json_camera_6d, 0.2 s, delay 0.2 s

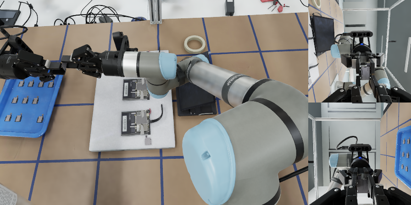R -259 -122 597, -100 -5 7, 5 42 91, 24. L -281 -100 588, 100 5 -8, -5 -41 -91, 24. Camera 778, -5 -41 -91
{"right": {"position": [-0.259, -0.122, 0.597], "rotation": [0.077, -0.908, 0.412, 0.047, 0.416, 0.908], "gripper": 0.024}, "left": {"position": [-0.281, -0.100, 0.588], "rotation": [0.076, -0.909, 0.410, -0.048, -0.414, -0.909], "gripper": 0.024}}

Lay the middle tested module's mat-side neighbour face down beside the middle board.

{"right": {"position": [-0.259, -0.122, 0.596], "rotation": [0.076, -0.908, 0.412, 0.047, 0.416, 0.908], "gripper": 0.000}, "left": {"position": [-0.281, -0.100, 0.588], "rotation": [0.076, -0.908, 0.411, -0.050, -0.415, -0.908], "gripper": 0.034}}
